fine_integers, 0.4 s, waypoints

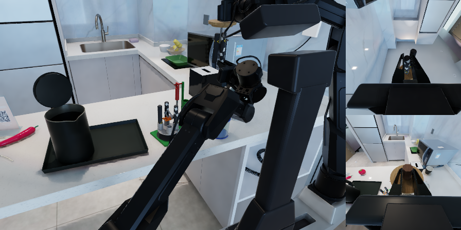R 370 -118 463, 98 -7 -18, -7 -100 0, 22. L 364 -128 310, 98 2 21, -2 100 -1, 16. Camera -278 333 533, 80 -34 -49, -39 -92 0
36959,-11804,46293,23733,-860,19826,2202,36439,-12771,30988,-174,13541,122,1608

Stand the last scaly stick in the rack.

36882,-11754,46412,23772,-791,19800,0,34994,-13990,31433,-176,13549,106,0
